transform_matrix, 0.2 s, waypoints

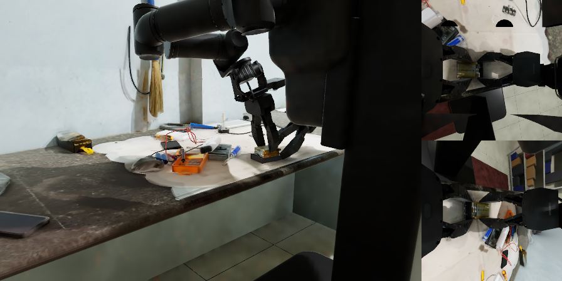R 152 -64 18, 13 75 -64, 99 -17 0, 58. L 158 -21 44, -4 -26 -97, -98 18 0, 51. Camera -558 824 351, 74 -63 -25, -65 -76 0
right matrix: 0.111 0.986 0.126 0.152 0.635 -0.167 0.755 -0.064 0.765 -0.004 -0.644 0.018; gripper: 0.058
left matrix: -0.175 -0.984 -0.044 0.158 -0.950 0.180 -0.256 -0.021 0.259 -0.003 -0.966 0.044; gripper: 0.051

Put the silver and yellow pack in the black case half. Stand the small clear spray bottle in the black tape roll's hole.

right matrix: 0.109 0.986 0.125 0.152 0.634 -0.166 0.755 -0.065 0.765 -0.003 -0.644 0.017; gripper: 0.017
left matrix: -0.176 -0.984 -0.039 0.159 -0.950 0.180 -0.253 -0.021 0.256 -0.007 -0.967 0.040; gripper: 0.008
